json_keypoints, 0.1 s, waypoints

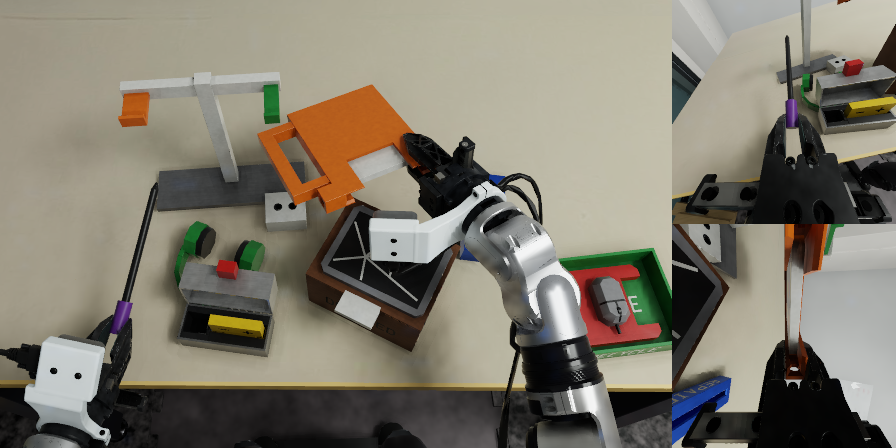R 437 -96 161, 84 49 -24, 23 8 97, 18. L 267 222 78, 95 -14 -28, -18 -98 -12, 14. Camera 78 -9 677, 46 -1 -89, -1 -100 0
{"right": {"points": [336.1, -154.1, 189.8, 432.8, -97.5, 142.9, 441.3, -94.3, 179.4]}, "left": {"points": [153.3, 239.1, 112.0, 264.1, 205.5, 76.0, 270.3, 239.0, 80.2]}}

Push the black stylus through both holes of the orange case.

{"right": {"points": [336.4, -154.5, 189.2, 434.9, -96.6, 151.0, 439.4, -94.9, 170.4]}, "left": {"points": [164.0, 276.0, 91.5, 268.5, 216.2, 89.2, 276.2, 232.8, 97.4]}}
